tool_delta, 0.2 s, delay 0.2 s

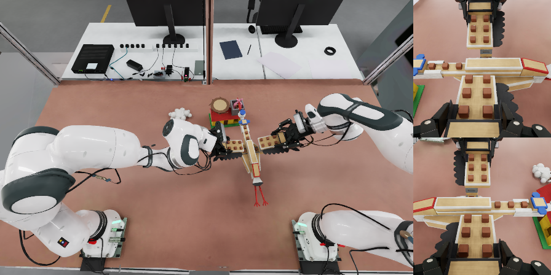R 337 804 386, -70 71 -7, -12 -3 99, 71. L 101 803 356, 70 70 11, 13 3 -99, 71. Camera 1046, -1 90 44, 100 1 0

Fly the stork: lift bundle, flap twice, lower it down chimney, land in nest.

R519476482507497507460 L516525481493499493460
